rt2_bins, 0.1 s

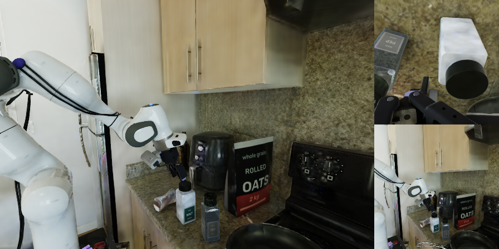R 430 -67 190, 33 -5 -94, 14 99 0, 89. Camera 25 -647 530, 61 78 -14, 79 -62 -2

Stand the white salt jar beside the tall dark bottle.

0 131 127 122 128 128 128 0
